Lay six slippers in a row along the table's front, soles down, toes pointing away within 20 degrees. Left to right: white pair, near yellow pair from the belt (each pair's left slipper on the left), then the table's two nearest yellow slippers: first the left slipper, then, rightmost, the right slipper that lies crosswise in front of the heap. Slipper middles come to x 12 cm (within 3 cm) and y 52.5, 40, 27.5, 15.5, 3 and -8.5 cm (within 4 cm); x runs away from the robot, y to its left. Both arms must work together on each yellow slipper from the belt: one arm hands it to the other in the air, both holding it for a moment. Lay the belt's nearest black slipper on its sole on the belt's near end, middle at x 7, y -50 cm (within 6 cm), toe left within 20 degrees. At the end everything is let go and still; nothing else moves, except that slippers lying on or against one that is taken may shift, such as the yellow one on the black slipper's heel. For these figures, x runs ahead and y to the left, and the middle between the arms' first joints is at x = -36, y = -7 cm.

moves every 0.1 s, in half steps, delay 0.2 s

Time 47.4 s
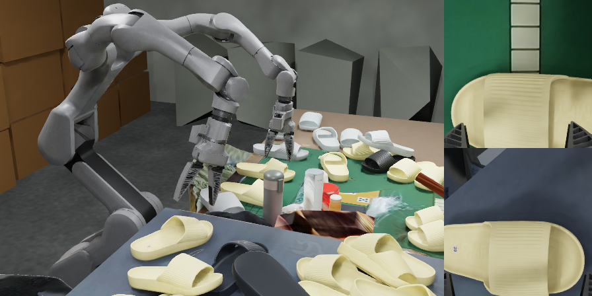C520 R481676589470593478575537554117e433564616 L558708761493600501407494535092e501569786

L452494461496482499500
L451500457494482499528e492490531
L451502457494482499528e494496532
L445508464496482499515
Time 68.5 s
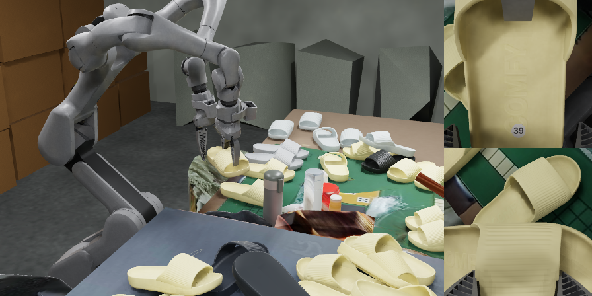C520 R508677684503592539544534417071e441567622 L497686715526596489410519460106e485535773

L500508500500500500494e498500487
L502502500500500498494
L502500502500500500488
L499502504500500500488
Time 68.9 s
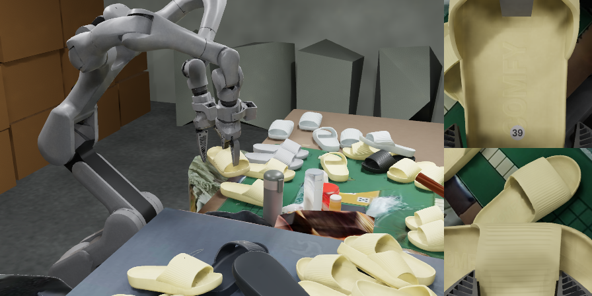C520 R508677684503592539544534417071e441567622 L497688714525596489410519460102e485536771

L499502504502500500488
L499502504502500500488
L499500504500500500488
L499500504500500500488
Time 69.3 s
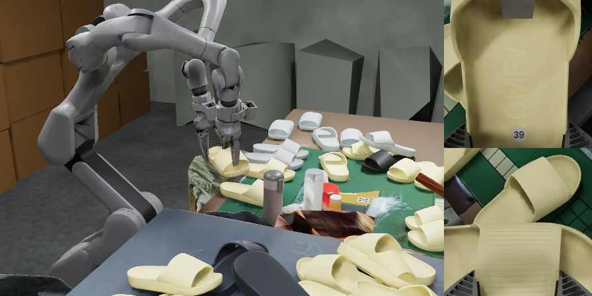C520 R508677684503592539544534417071e441567622 L498688714526596489410520460084e485536771

L499502504502500500494
L499502504502500500494
L499500504500500502494
L499500504500500502504
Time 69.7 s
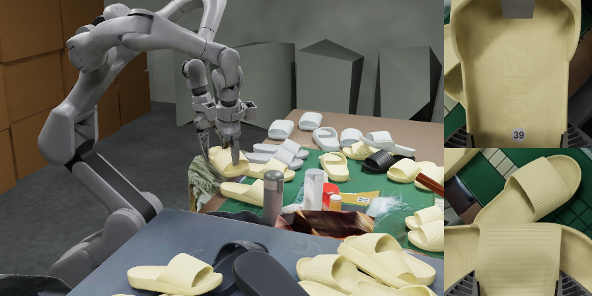C520 R508677684503592539544534417071e441567622 L498688714526596489410520460082e485536771

L499500504
L499500504
L499502504
L499502504
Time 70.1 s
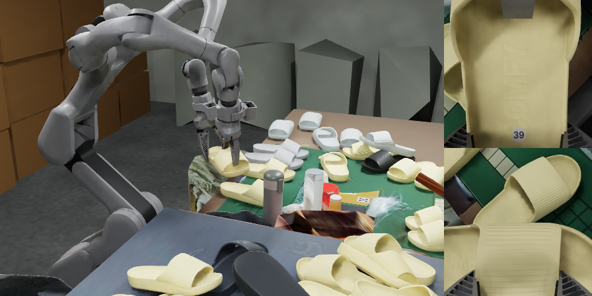C520 R508677684503592539544534417070e441567622 L497688714525596489410519460082e485536771

L499500504
hold
L499502504
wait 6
R500500500500500500526
R500500500500500500526
R502500500500500500516
R502500500
hold
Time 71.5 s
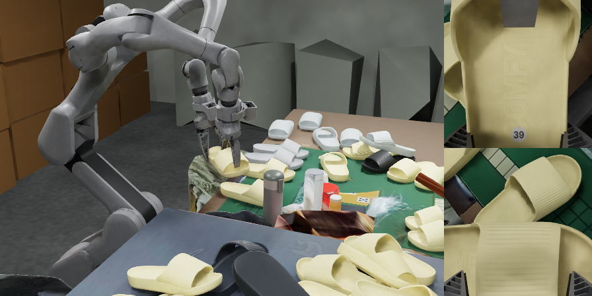C520 R508677684502592539544534417092e441567622 L497688715525596489410519460082e485536771

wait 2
R498480489
R497460481
R501440472 L511512520499488506500
R501430470 L521524542496478510500
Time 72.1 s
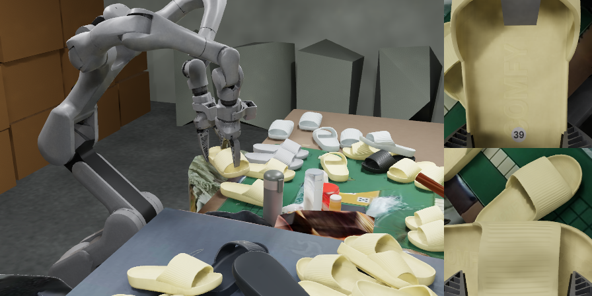C520 R507675683502592539544534417094e440566621 L497688715525596489410519460082e485536772

R498450453497488493500 L529526552494470513500
R495474436495474491500 L532520548491466515500
R489492433495468491524 L538518547492462511500
R493498436496466489524 L538520549494462509500
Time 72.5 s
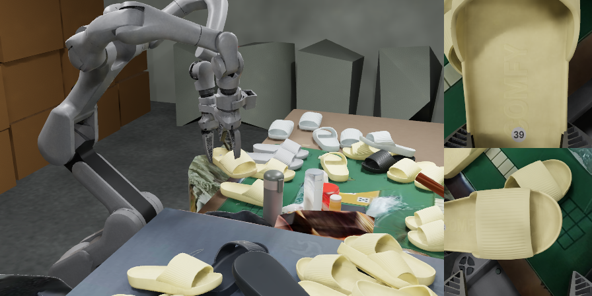C520 R507666675501593537550532420094e436562620 L501693724519598491416511446082e488539780

R491504435494466489514 L539522543494460509500e514534561
R493504436492466488500 L539524541493460507500e514538561
R495504436490466488500 L534534549495460505500
R495504436490466490500e475508481 L535534543495458503500
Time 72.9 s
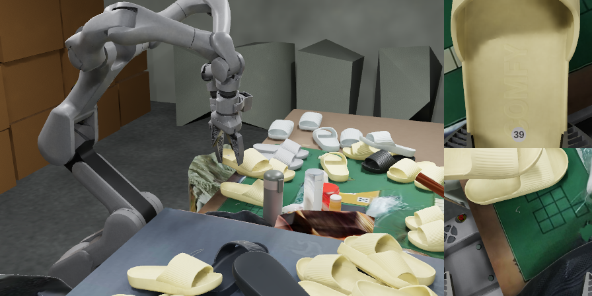C520 R504667661499594533570524433116e432563616 L508698734515599491433504426082e490544791

R495504436490466490500e475510481 L536540537496460499500
R493508438490466490500 L534550536496460497500e515558541
R493508438489466492500 L520560524498474500500e522566526
R499504437487466492500 L508570510498488500500
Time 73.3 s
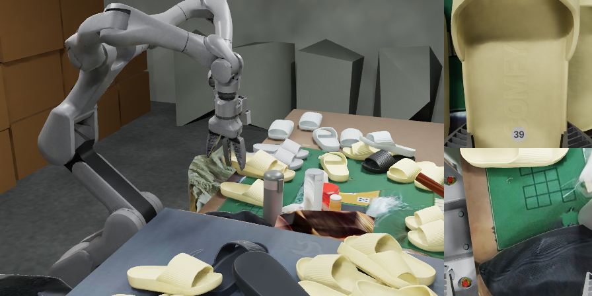C520 R503669646498597524586514451116e427563613 L514705743515599493455501411082e493552798

R500504433485468491500 L503566505
R500502433485468491500 L502558500
R499502435485466491500 L504544499
R499504435485466493500 L504536499e511536498
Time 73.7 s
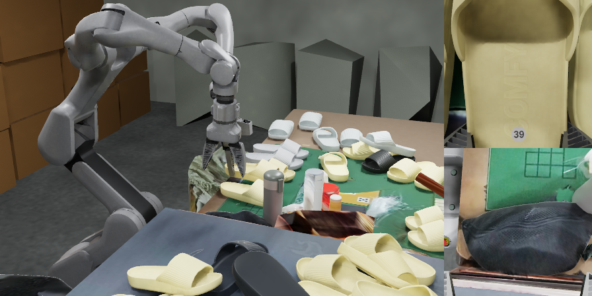C520 R502671632499599513596505473116e423563611 L515718746516599494463500407082e497563800

R499504435483468495500 L505524497e508530503
R502502433483468495500 L502522502
R506500434483468495500 L504516501
R506502432483468495500 L509512497
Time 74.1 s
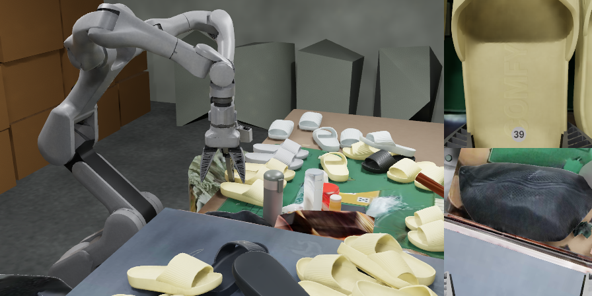C520 R502673619500600502600500493116e420563609 L515724745516598493463500407082e499568799

R506502434481470495500 L509506497500500498521
R507500434480470497500e492486501 L507504497500500500521
R509498437480468499500e495488503 L507502495500498500514
R512498433480468499500 L503500496
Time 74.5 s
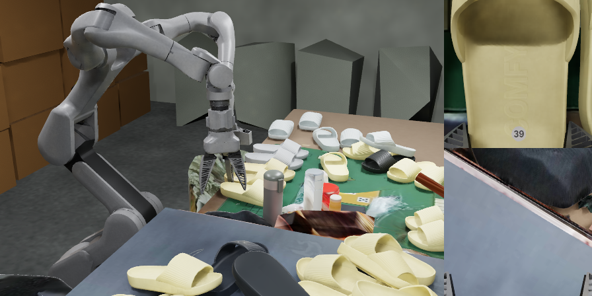C520 R502674603504599486598498519116e417562608 L515726746516599494463500407094e499570798

R509500435480470500500 L502500500
R510500433480470500500
R511498435481468503500
R509498435481470505500
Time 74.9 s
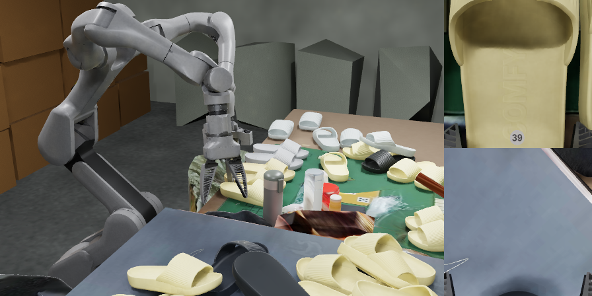C520 R503675589509596473592503540116e417561608 L516726745516599494463500407102e499570798

R511502435479470504500e499522492
R509508439481472507500e500528490
R498512465491484505500
R501510472493486505500
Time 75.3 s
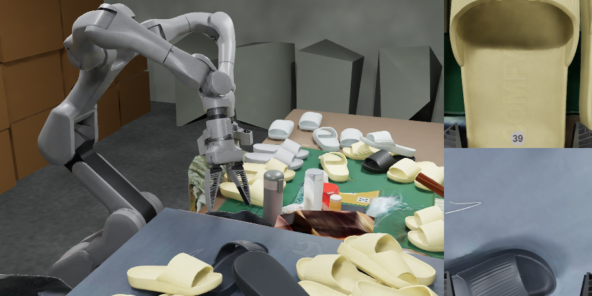C520 R507673576514591461581512557116e417562608 L516726745516599494463500407102e499570798

R506506467491484505500
R504508466489486506500
R501506480493490505500e501518496
R501508484495492503500e499520494
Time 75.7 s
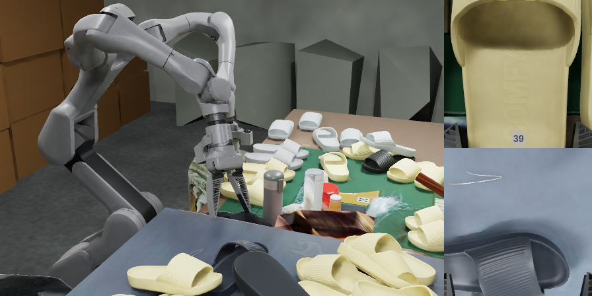C520 R508675566516588455573521565116e418565608 L516727745516599494463500407102e499570798

R497512483497494504500
R498510486497494504500
R500506490
R499506492498496502500
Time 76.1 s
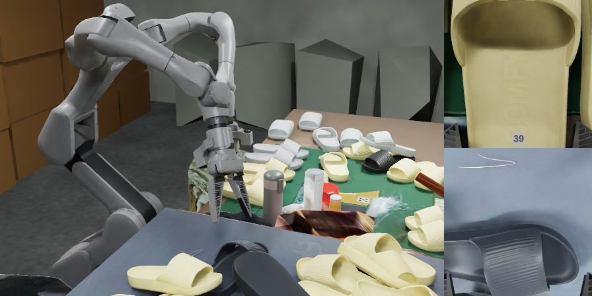C520 R508675562516586452569525568116e419567607 L516727746516599494463500407102e499570798

R499506492
R499508494500496502500
R499506496
R498508498
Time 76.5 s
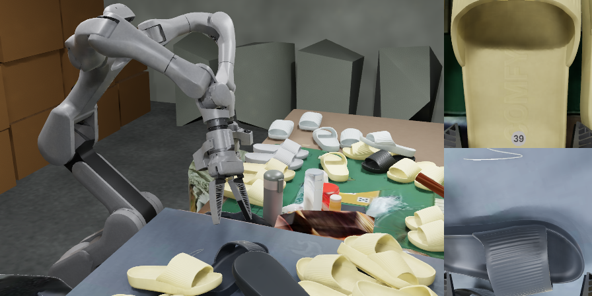C520 R509676560517586451567527570116e419568607 L516727746516599494463500407102e499570798

R499508496e501514496
R498508498e499514496
R496506499
R496504501
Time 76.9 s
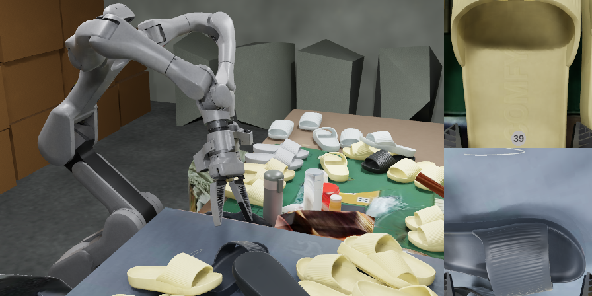C520 R509677559517585451566527570116e419569607 L516727746516599494463500407102e499570798

hold
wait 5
L498476500
L496454501
L491436503
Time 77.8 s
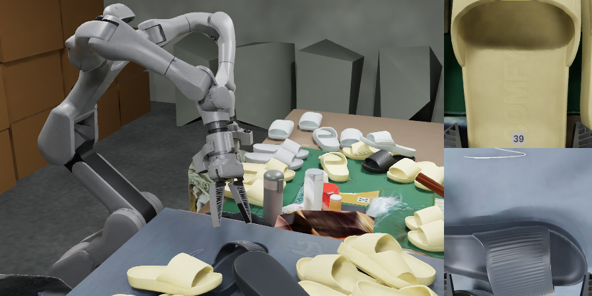C520 R509677559517586451566527570117e419570607 L516726745516599494464500407102e499569798

L491430505
L516438513496498497500e471468548
L539450523497494495500e471480552
L554464528497492493516
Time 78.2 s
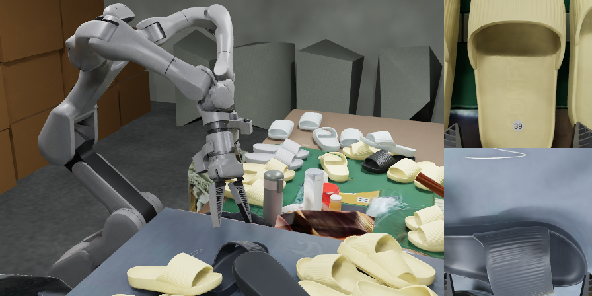C520 R509677559517586451566527570117e419570607 L516714746516598494464500407102e495562803

L562472529495492493516
L561480533495492493509
L564482531495490493500
L564486531495492493500
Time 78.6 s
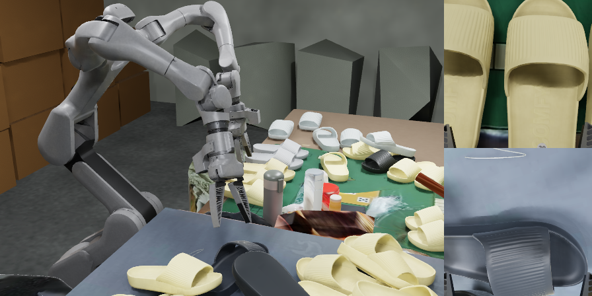C520 R509677559517586451566527570117e419570607 L527707751521597492470499405116e491560812

L561488533497492493500e484520536
L561490533497492493500e486524536
L556498538497492493500
L557498536497494493500
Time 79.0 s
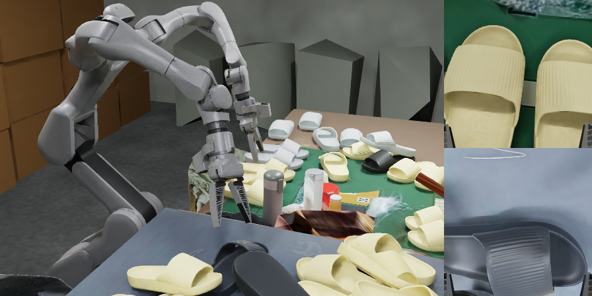C520 R509677559517586451566527570117e419570607 L541703757527596491476498403117e488561818

L559496533495494493500
L561498535495494493500
L559500537497494493500
L559502537497496493500
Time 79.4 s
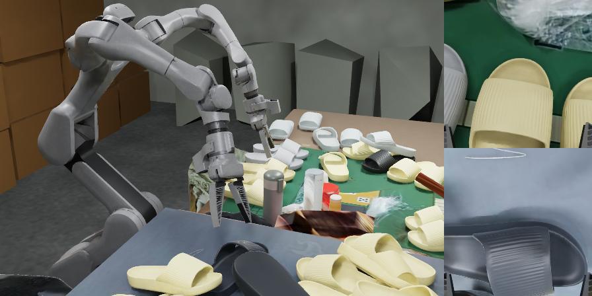C520 R509677559517586451566527570117e419570607 L552702763533594490481496402117e486563821

L559502537497496493500e501516508
L559502537497496491500e501518506
L554510538497496493500
L559508537497496493500
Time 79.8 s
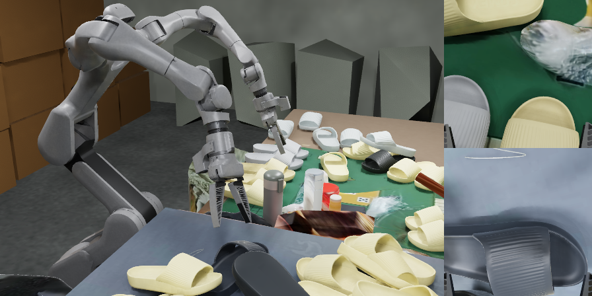C520 R509677559517586451566527570117e419570607 L566701770539591489484494401117e486565822

L563504535497496491500
L563504535497498491500
L563506535497498491500
L561508535497498491500
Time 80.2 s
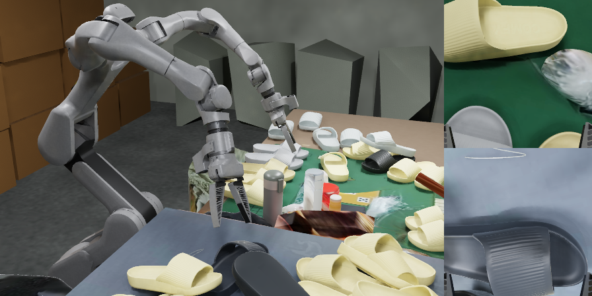C520 R509677559517586451566527570117e419570607 L580701778545588487487492401117e488567820

L561510535497498491500
L561512535497498491500
L559512535497498491500
L535510522e509522494
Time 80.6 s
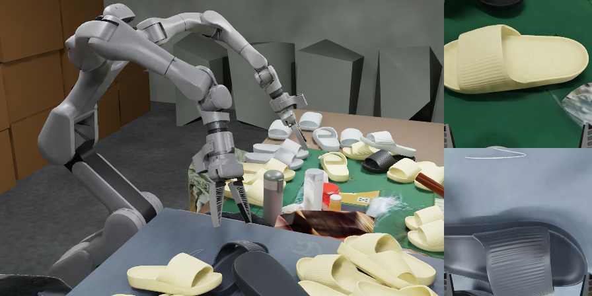C520 R509677559517586451566527570117e419570607 L593702784551585486489490401117e491570817

L529510517499500496500e507522495
L524518523
L526518525498500498500
L516510511
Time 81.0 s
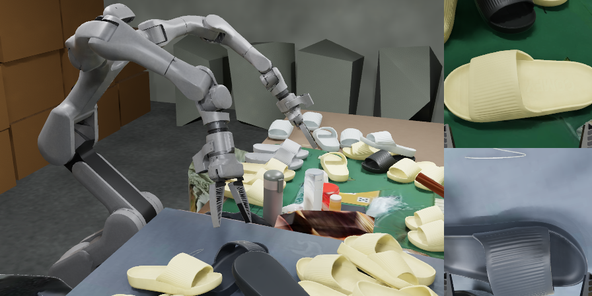C520 R509677559517586451566527570117e419570607 L603702789555582485490489401117e493574815

L512510510
L515506507500500498500
L511510506
L510508504498502500500
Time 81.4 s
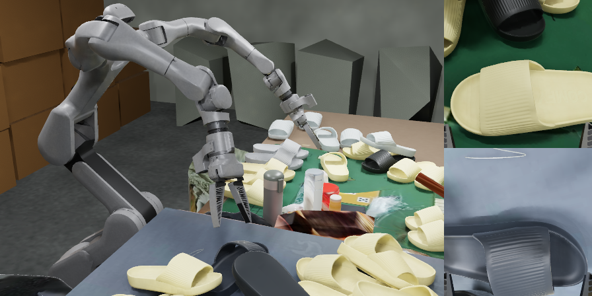C520 R509677559517586451566527570117e419570607 L607703792557581485490488401117e495577812

L508506501
L503508505
L504510503500500500500
L500508500
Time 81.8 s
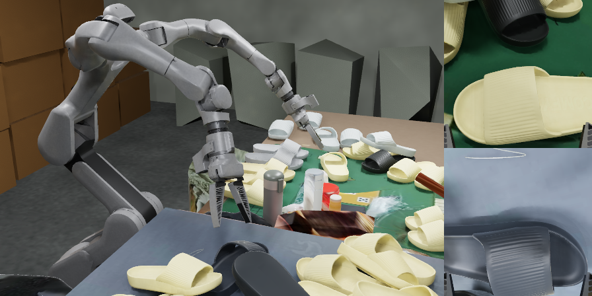C520 R509677559517586451566527570117e419570607 L610704793558580484489488401117e496579810

L502508498
L506506499
L502506498
L496504497
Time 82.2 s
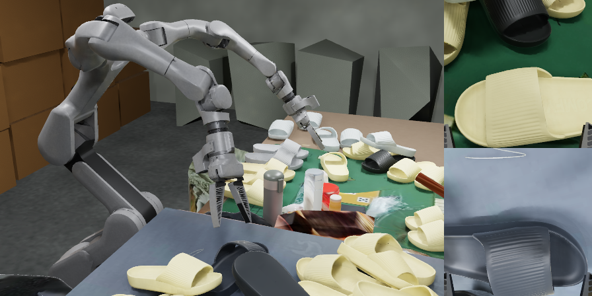C520 R509677559517586451566527570117e419570607 L611705793558580484490488401117e497580809

L494504497
L494504497
L494504497
L496504499
L496502499
hold
hold
L496502499
L496502499
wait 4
R506522487498498500500 L517522495
R515542474 L534540490
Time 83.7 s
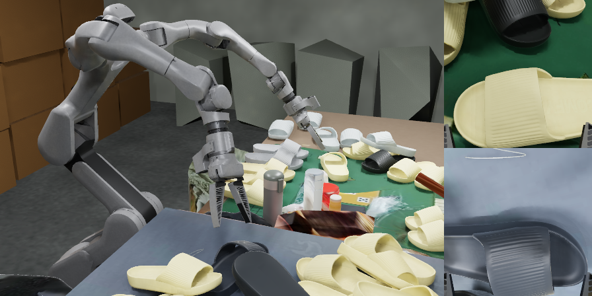C520 R509677559517586451566527570117e419570607 L612705793558580484489488401117e497580808

R513552474 L532550489
R510548477 L524552492
R507538481500498502494 L517544493500500500494
R507530485500498500494 L514538492500500500494
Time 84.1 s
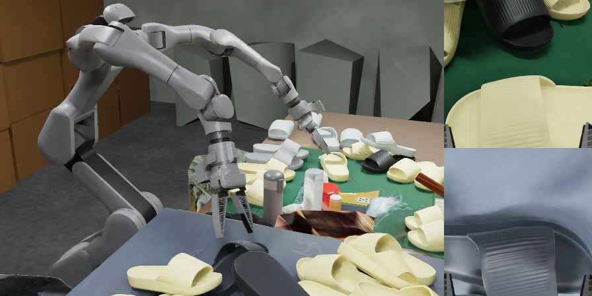C520 R510683555517585451565528571117e422573607 L617710792558580483489487401117e501588800

R503524492500500500489 L509528495502500500489
R503520494500500500493 L505524495502502502493
R507516495 L505518495e493560450
R505512495 L501520494
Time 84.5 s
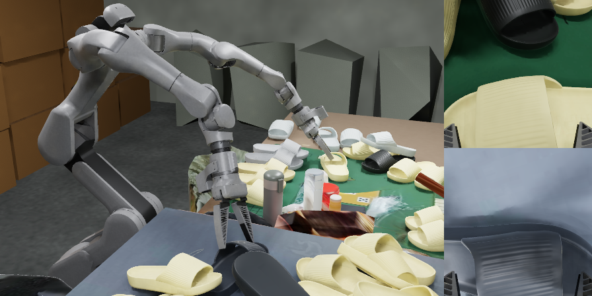C520 R511689552517585451565528571105e425577608 L621716791559579484489488401105e502601788

R505508497500500500494 L499514496500500502494
R504504499500500500494 L500506500500500502494
R502504502500500500488 L502502502500500502488
R501504504502500500488 L502502502500500502488
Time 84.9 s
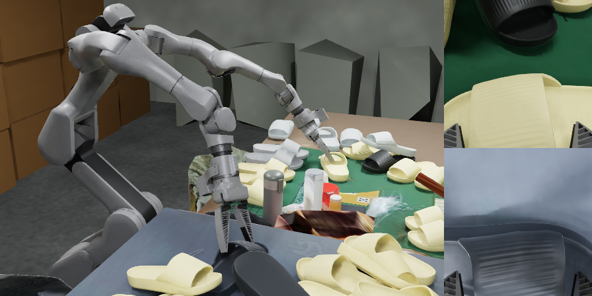C520 R512691551517585450565528571099e425579608 L622718790559579483489487401099e501608782

R502504502500500500488 L501502504502500502488
R500504502500500500488 L501502504502500502488
R500504502500500500488 L502502502500500502488
R502504502500500500488 L502502500500502502488
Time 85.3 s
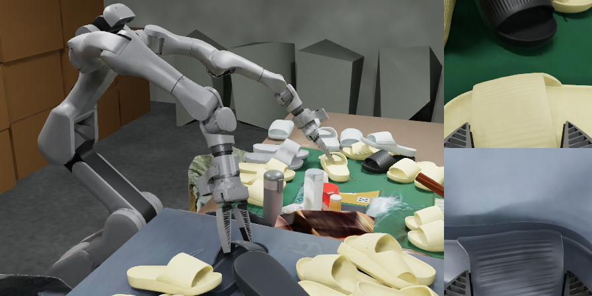C520 R512691551517585451565528571082e426579608 L622719790559579484489487401082e501608782

R502502500500500500488 L502502502500502502494
R500502500500500500494 L504500503500500502494
R500502500500500500494 L504500503500500502494
R500482500512498492494 L501482504500500502504
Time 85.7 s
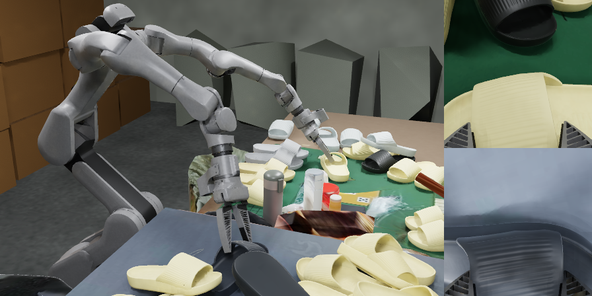C520 R512691551517585451564528571078e426579609 L622719790559579484489488401080e501608782

R498462500523498484504 L501462504
R495444495530498479500 L507442505
R495462493519500487500 L504448501
R494462489519500487500 L506430501e498398583
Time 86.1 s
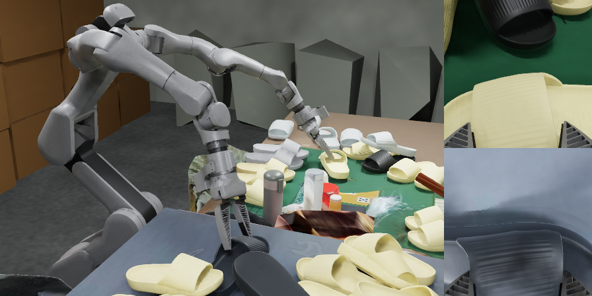C520 R512686552524589460565516575078e420577606 L621715790557581483489487401080e502603784

R497454491527496482500 L508418499
R494444487532494479500 L512418502
R497448493530492481500 L504454503
R504452499529490483500 L504482503
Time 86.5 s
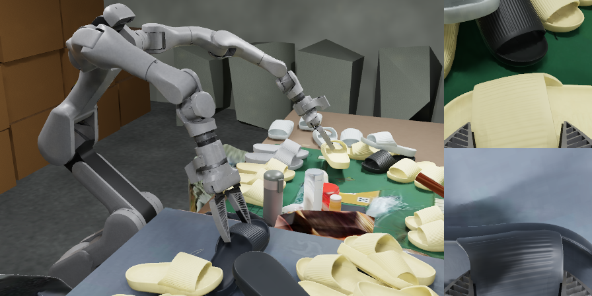C520 R512678551535591477563496578078e414576604 L621703790557580483489487401080e502588796

R512472522520488491500e522520504 L499498504
R516492547509488497500 L499500504
R517498566502488500500
R513492563494492501500 L501500504
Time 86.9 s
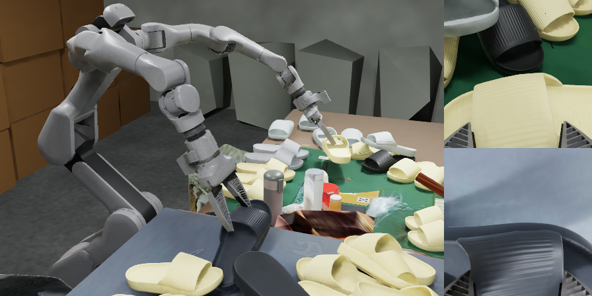C520 R513670554544590496555477580078e416577604 L622699790558580483489487401080e501584798

R517482568486494502500 L501500504
R511478565481496505500
R509478540487498502500 L501500504
R506482534486500502500e484494497 L501500504
